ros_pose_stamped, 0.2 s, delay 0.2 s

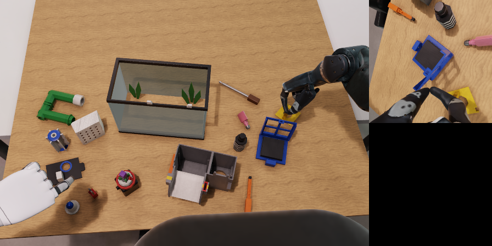R 517 -250 110, -48 11 -87, 84 35 -42, 0, tips 11 103 171, 12 128 179, -3 97 122, -22 100 124, -41 101 123. L 320 273 220, 53 -15 -83, 30 -89 35, 45, tips -10 90 176, -11 150 186, 4 98 123, 23 100 124, 41 103 123. Camera 109 34 886, 45 -2 -89, -5 -100 0
right_pose: {position: {x: 0.5167, y: -0.2505, z: 0.1104}, orientation: {x: -0.564, y: -0.787, z: 0.098, w: 0.232}}
right_gripper: {position: 0.0000}
right_thumb: {thumb_x: 0.0108, thumb_y: 0.1027, thumb_z: 0.1707}
right_index: {index_x: 0.0116, index_y: 0.1278, index_z: 0.1789}
right_middle: {middle_x: -0.0031, middle_y: 0.0970, middle_z: 0.1222}
right_ring: {ring_x: -0.0225, ring_y: 0.0996, ring_z: 0.1241}
right_little: {little_x: -0.0411, little_y: 0.1012, little_z: 0.1234}
left_pose: {position: {x: 0.3203, y: 0.2732, z: 0.2200}, orientation: {x: 0.937, y: 0.198, z: 0.256, w: 0.132}}
left_gripper: {position: 0.0454}
left_thumb: {thumb_x: -0.0099, thumb_y: 0.0904, thumb_z: 0.1761}
left_index: {index_x: -0.0105, index_y: 0.1504, index_z: 0.1864}
left_middle: {middle_x: 0.0037, middle_y: 0.0980, middle_z: 0.1228}
left_ring: {ring_x: 0.0230, ring_y: 0.1004, ring_z: 0.1239}
left_little: {little_x: 0.0415, little_y: 0.1027, little_z: 0.1231}

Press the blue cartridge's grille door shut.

right_pose: {position: {x: 0.5221, y: -0.2420, z: 0.1111}, orientation: {x: -0.571, y: -0.776, z: 0.096, w: 0.249}}
left_pose: {position: {x: 0.3202, y: 0.2732, z: 0.2200}, orientation: {x: 0.937, y: 0.197, z: 0.256, w: 0.132}}
left_gripper: {position: 0.0492}
left_thumb: {thumb_x: -0.0099, thumb_y: 0.0911, thumb_z: 0.1760}
left_index: {index_x: -0.0105, index_y: 0.1503, index_z: 0.1864}
left_little: {little_x: 0.0414, little_y: 0.1028, little_z: 0.1230}
